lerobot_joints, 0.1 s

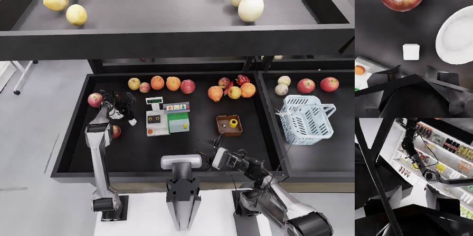R joints 15 55 -12 -62 -56 17, 183 -83 341, 49 87 -3, -77 42 -47, 42. L joints 3 143 -115 -14 60 64, 521 279 84, 16 -21 -96, 81 59 1, 47. Camera -160 -4 1084, 54 0 -84, -3 -100 -2
{"right_j1.pos": 14.5, "right_j2.pos": 54.7, "right_j3.pos": -12.4, "right_j4.pos": -62.4, "right_j5.pos": -55.7, "right_j6.pos": 17.1, "right_grip.pos": 49, "left_j1.pos": 2.9, "left_j2.pos": 143.3, "left_j3.pos": -114.5, "left_j4.pos": -13.9, "left_j5.pos": 59.7, "left_j6.pos": 63.7, "left_grip.pos": 54}

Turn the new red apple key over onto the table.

{"right_j1.pos": 14.5, "right_j2.pos": 54.7, "right_j3.pos": -12.4, "right_j4.pos": -62.4, "right_j5.pos": -55.7, "right_j6.pos": 17.2, "right_grip.pos": 50, "left_j1.pos": 3.4, "left_j2.pos": 144.2, "left_j3.pos": -113.9, "left_j4.pos": -14.5, "left_j5.pos": 60.2, "left_j6.pos": 64.4, "left_grip.pos": 55}
